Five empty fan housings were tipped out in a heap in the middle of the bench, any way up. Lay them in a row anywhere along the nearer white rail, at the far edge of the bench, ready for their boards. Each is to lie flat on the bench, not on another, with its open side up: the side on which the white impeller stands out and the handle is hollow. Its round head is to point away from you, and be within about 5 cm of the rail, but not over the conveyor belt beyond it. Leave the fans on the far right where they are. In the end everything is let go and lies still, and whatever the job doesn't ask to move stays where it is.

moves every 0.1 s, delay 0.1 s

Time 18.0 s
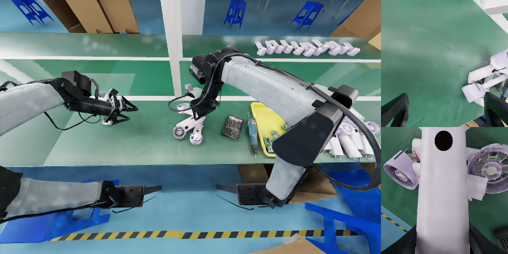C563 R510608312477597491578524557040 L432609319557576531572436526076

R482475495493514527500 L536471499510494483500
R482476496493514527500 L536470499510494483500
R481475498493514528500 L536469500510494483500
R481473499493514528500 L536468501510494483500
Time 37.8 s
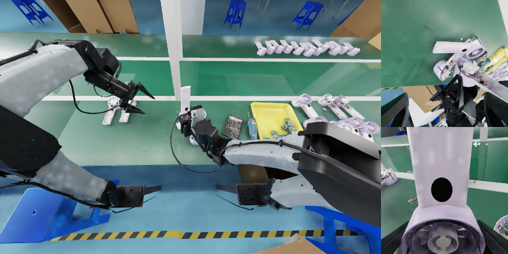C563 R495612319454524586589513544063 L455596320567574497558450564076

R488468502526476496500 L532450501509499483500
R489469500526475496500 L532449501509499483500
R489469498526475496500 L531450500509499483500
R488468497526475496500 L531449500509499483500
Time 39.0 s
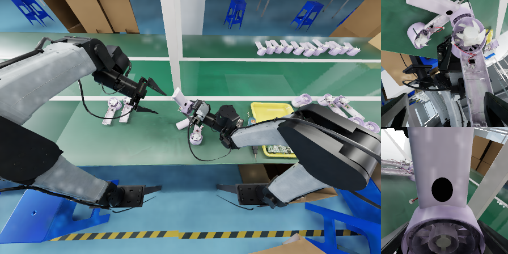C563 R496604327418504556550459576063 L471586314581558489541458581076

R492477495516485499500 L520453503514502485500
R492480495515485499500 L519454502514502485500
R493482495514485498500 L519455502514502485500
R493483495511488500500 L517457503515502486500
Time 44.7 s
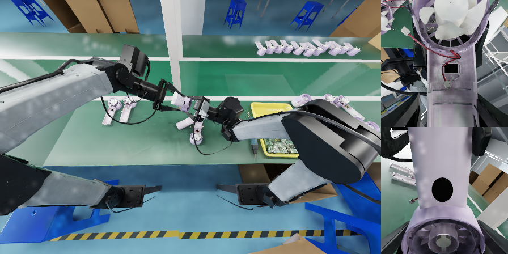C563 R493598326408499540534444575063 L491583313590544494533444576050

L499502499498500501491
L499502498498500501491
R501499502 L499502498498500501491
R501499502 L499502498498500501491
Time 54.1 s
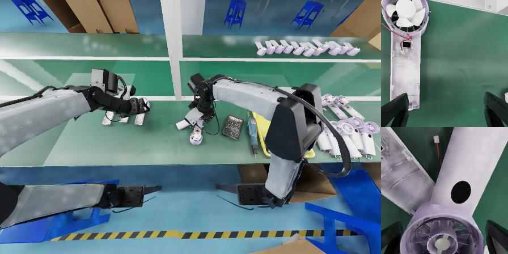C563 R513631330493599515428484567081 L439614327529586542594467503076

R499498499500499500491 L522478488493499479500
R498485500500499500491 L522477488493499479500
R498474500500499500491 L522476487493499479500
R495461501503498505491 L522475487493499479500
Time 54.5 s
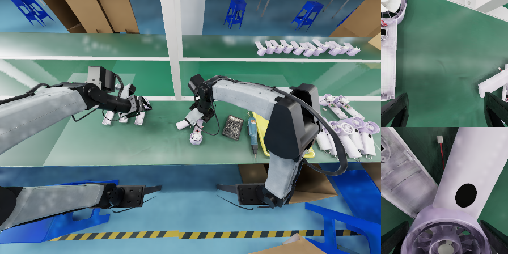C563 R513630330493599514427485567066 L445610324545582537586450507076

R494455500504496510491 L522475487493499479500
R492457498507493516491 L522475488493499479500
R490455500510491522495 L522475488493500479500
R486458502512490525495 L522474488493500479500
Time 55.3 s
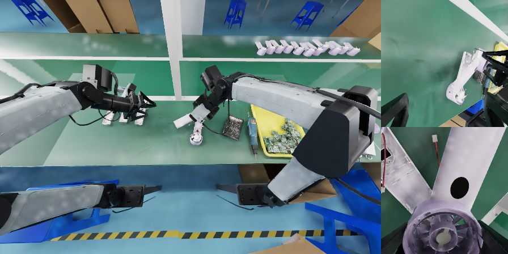C563 R510620329463591519428459556064 L455601319568567530566427516076

R472454511518488531500 L523477487493500479500
R472452510519487532500 L523479486493500479500
R472451510519487532500 L523479486493501479500
R473449509519487532500 L524478486493502479500
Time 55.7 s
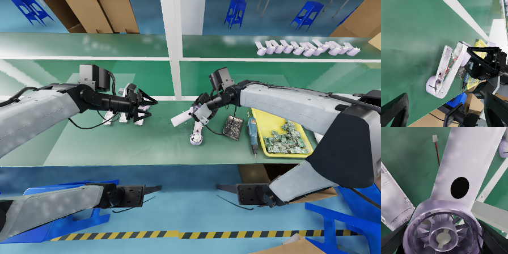C563 R505615329437574523438434544064 L461596316578555528551417522076

R474447509519487532500 L524477487494502479500
R475445507519487532500 L524477487494502479500
R476444506520487532500 L523476487494501479500
R477444505519488533500 L523475488494501478500
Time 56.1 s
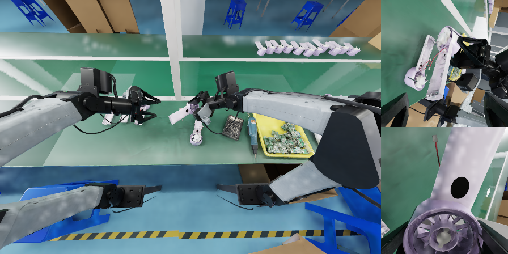C563 R501610331421556523451419532064 L466592314585545526538412527076

R478445504518488533500 L522474489494502478500
R479448504517488532500 L521474490495502479500
R481453503517488531500 L520473491495502479500
R485461502514489527500 L516476492496502482500
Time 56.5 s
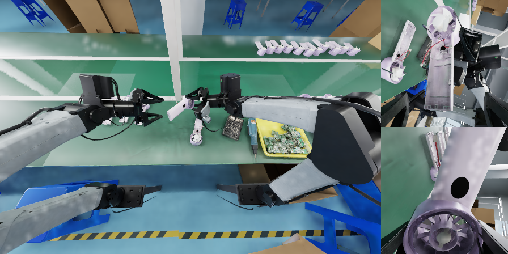C563 R495601332407529520473405516064 L471589311592530526521408533076

R490464500513491524500 L512478494497503484500
R494466499511494517500 L508481496499503489500
R497470498509496512500 L505486496500503493500
R498474499507498508500 L504490495501503495500
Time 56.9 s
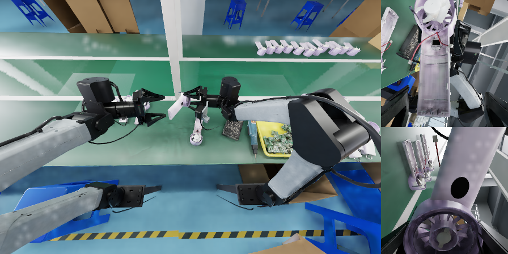C563 R493597332402511514490401507064 L474585310595520526509408537076

R499480500505499506500 L503494494501504497500
R499484501503500504500 L503496494500504497500
R500487501502500503500 L503496495500503498500
R500490501 L502497496
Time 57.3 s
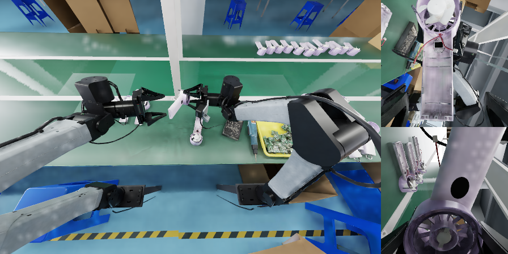C563 R492594332401506513495400504064 L475583310596516524507407536076

R500491501 L501499497
R500493501
R500494501
R500495501
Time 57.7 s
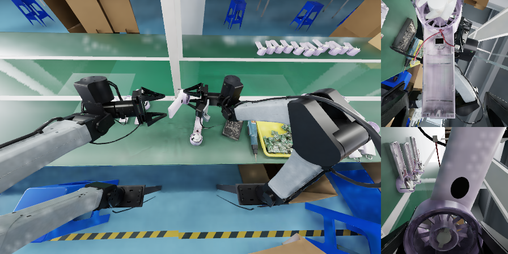C563 R492593332401505513496400504064 L475582309596516523506407536076

R500495501
R500495501
R500495501
R500495501
R500496501
R500497500
R500498500
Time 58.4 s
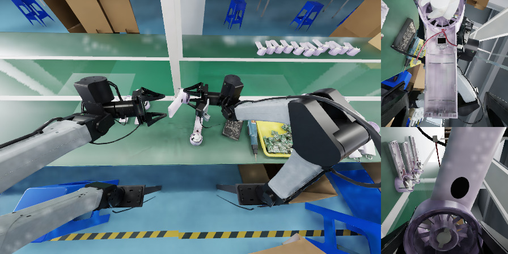C563 R492592332401504513496400503064 L475582309596516523506407536076

hold
hold
hold
hold
hold
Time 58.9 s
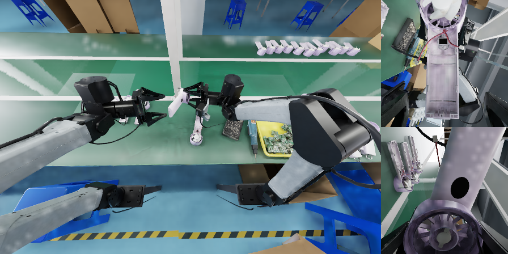C563 R492592332401504513496400503064 L475582309596516523506407536076

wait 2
L500502501
L501502501500500499500
L502503502500500498500
L504503503500500497500
L508502506501500496500
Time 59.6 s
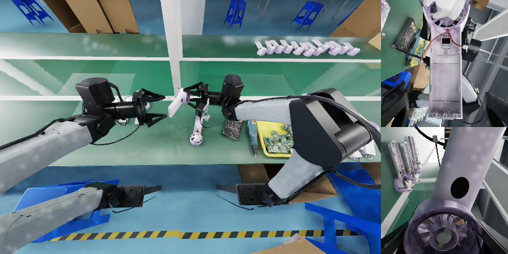C563 R492592332401504513496400503064 L475583308596515523506407537076

L511503508501500495500
L513505509500500495500
L513503510500500495500
L512500511501499496500
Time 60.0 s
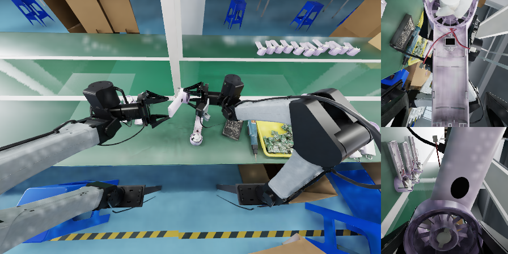C563 R492592332401504513496400503064 L479585309597512521503407538076

L512498511502499497500
L512499512502498497500
L513499513
L513499513
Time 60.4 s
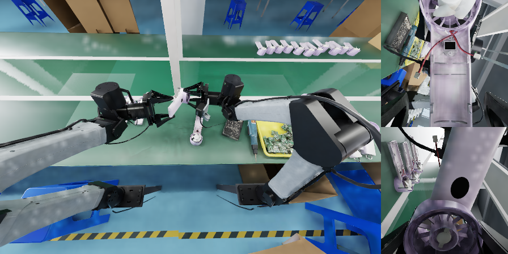C563 R492592332401504513496400503064 L483586310597510520501407537076

L512497513
L510495513
L509494513502498499500
L507493512502498499500
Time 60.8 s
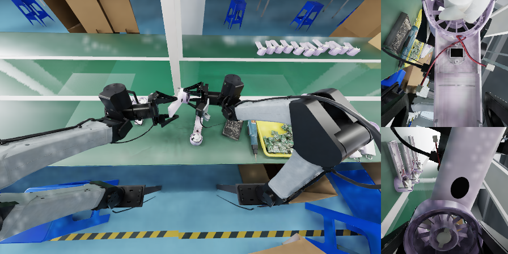C563 R492592332401504513496400503064 L486588311597510521501408538076

L505493511
L503494510
L502495510
L502495509
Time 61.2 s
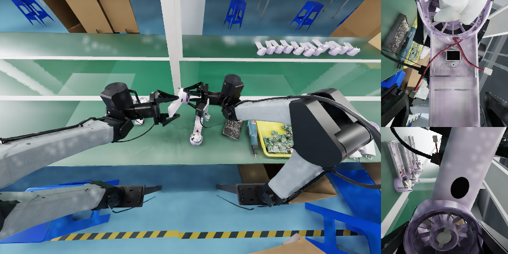C563 R492592332401504513496400503064 L487587311597510521501407538076

L502495509
L502496507502499499495
L501497504502500499495
L500498502501500499491
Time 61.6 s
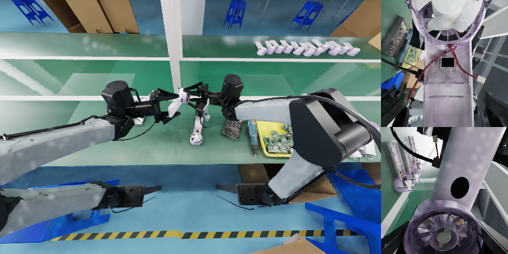C563 R492592332401504513496400503064 L487586313597509522500407537073

L500498501501500500491
L500499500500500500491
L500499500500500500491
L500501499500500500491
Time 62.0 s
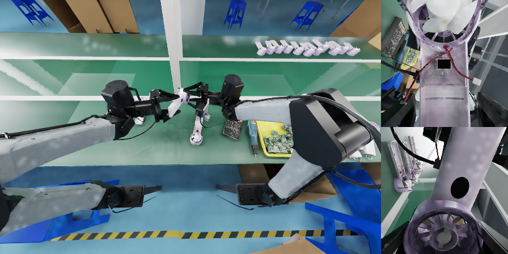C563 R492592332401504513496400503064 L488586314597508522500407536060

L500501499500500500491
L500501499500500500491
L500501499500500500491
L500501499500500500491
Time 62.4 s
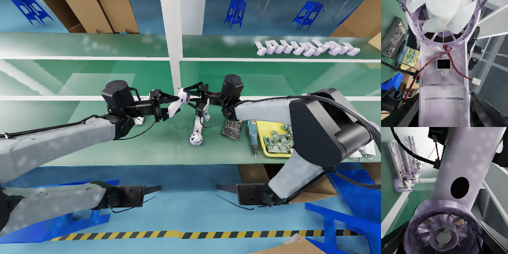C563 R492592332401504513496400503064 L488586314597508522500407536046

L500501499500500500491
L500501499500500500491
L500501499500500500491
L500501499500500500495
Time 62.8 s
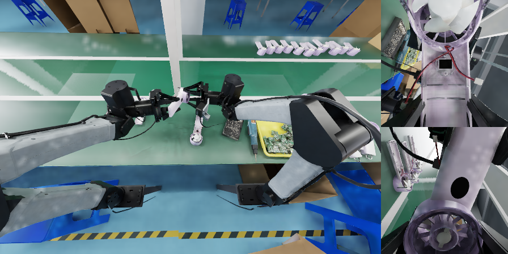C563 R492591332401504513496400502064 L488586314597508523500407536040

L500501499500500500495
R500501499500500500528 L500501499500500500495
R500501499500500500528 L500501499500500500506
R507501498500500500516 L493501499
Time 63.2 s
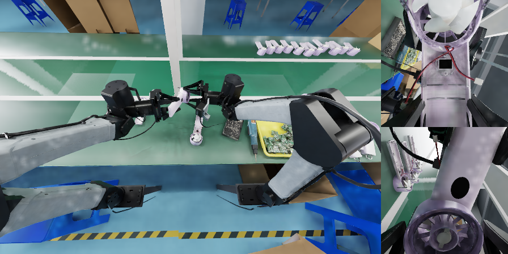C563 R492591332401504513496400502091 L488586314597508522500407536040

R514501497 L486501498
R527500495498502501500 L478503498501501505500
R537499492497503502500 L472503499503501509500
R532498489493507505500 L474507500506502516500
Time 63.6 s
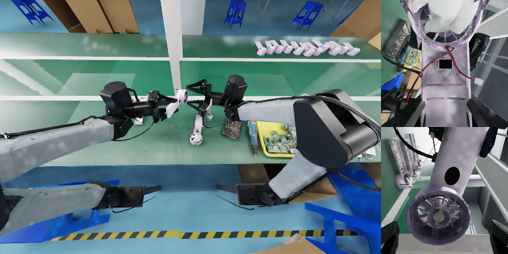C563 R497592332401505516496400504091 L484588314597511524501407538040

R522498487488511507500 L480509503509504521500
R509499487485514509500 L483515504509504525500
R503498489483517510500 L481523504508504527500
R500497491483519511500 L478531504506502529500
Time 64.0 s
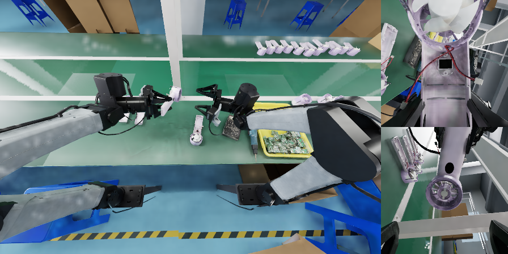C563 R505593328404502527502401515091 L479589317593526525519406528040

R500497492482521512500 L476535506505501530500
R502497495482522512500 L476536506505501530500
R503498496481523512500 L475534507505501530500
R504498497481523512500 L475531508506501530500
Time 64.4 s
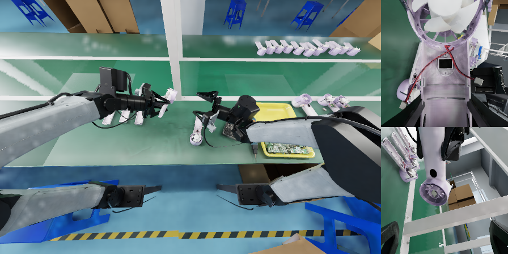C563 R504594323410501543513406530091 L474597320583548527544412520040

R505500497481524512500 L475529510507501530500
R506502497481524512500 L475528510507502530500
R507504497480524512500 L475527511507502530500
R508507496479525511500 L476526510507502530500
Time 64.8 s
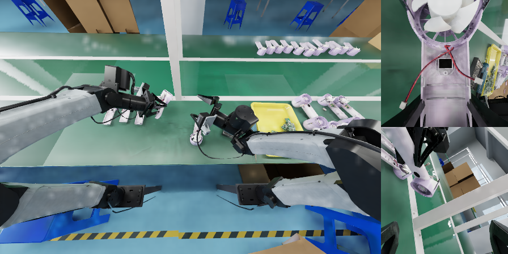C563 R504593320420501560529413540091 L467605324567567532567427514040

R509510496479525511500 L477524510507502530500
R510512496478525510500 L476523511508501530500
R511515496478525510500 L475523513508501530500
R512516495477525510500 L475522514508501530500
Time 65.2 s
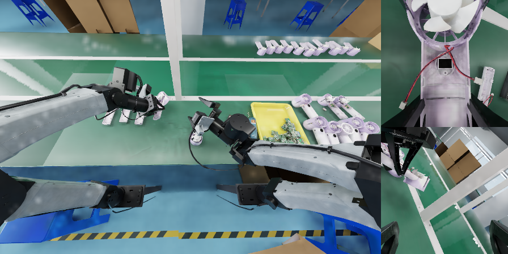C563 R504593316433505574546425546091 L462613327547580537584447507040

R512516494478525510500 L474522515508501530500
R512515494478525510500 L474521516509501530500
R511512495479525510500 L474521517509500530500
R509508495480526510500 L476523514509500529500
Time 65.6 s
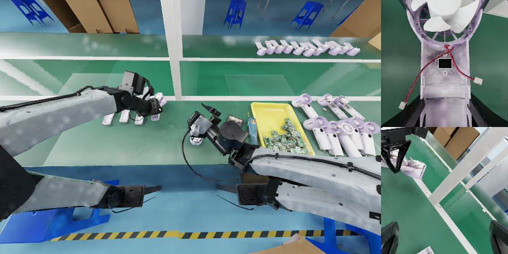C563 R505597312449516584562439549091 L457619331525586544596471502040

R509508494480526510500 L477527511508500528500
R510510492480525510500 L481531506505500522500
R512512491480525510500 L484533506504499516500
R512513489480525509500 L488529505503499510500
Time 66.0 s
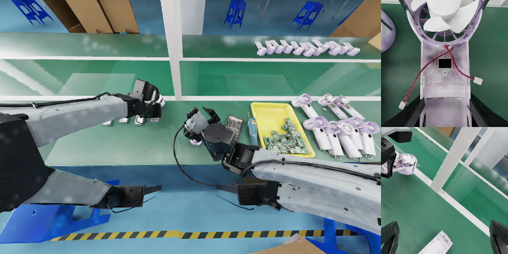C563 R505597309465528590577454544091 L453628333506587550600493500040

R511512488480525509500 L491525504502499506500
R511513487480525509500 L495515504502500504500
R512518487479525507500 L496508503501500503500
R513523486479525505500 L496505501
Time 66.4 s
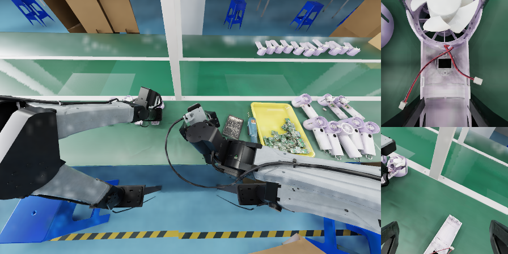C563 R505596306479541589590472534091 L452635334502586552600497500040

R513524484479524504500 L496505499499500503500
R513522482479524505500 L495505498499500503500
R513519482480524505500 L495506497498500503500
R513518482481523505500 L495506497498500503500
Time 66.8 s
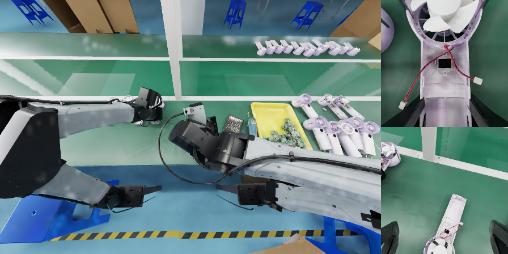C563 R505599302493556582597486518091 L452635335502585553600498500040

R511519482481520504500 L496504497
R511519483484516502500 L497502497
R509518483484516502500 L498502498
R508517483483516502500 L498502497
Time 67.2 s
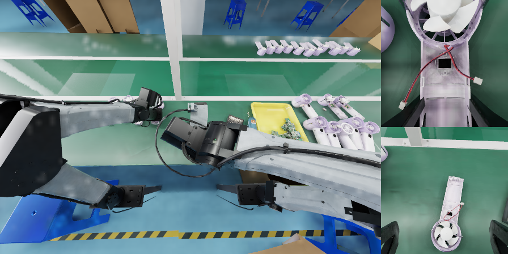C563 R507601298503569572600496499091 L452635335501585553600499500040

R505514486485514502500 L498502498
R506514488486513501500 L498502498
R507513489487512500500 L498502498
R507513492490509499500 L498502498
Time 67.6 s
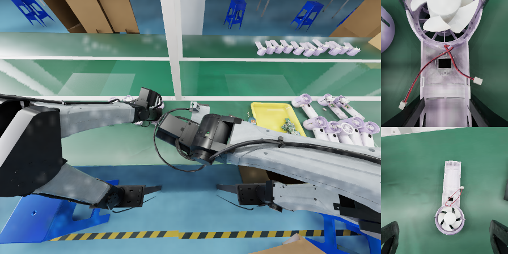C563 R506602294506578563599502488091 L452635335501585553600499500040

R508511495494506497500 L498502498
R508511497496504496500 L498502498
R506509498497503496500 L498502498
R506509499497503496500 L499502498
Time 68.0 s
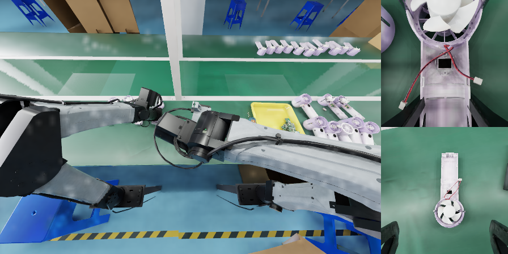C563 R507602293507580560599503485091 L452635335501585553600499500040

R505509499498502496500 L499502497
R504507500498502496500 L499502498
R503504500 L499502498
L499502498
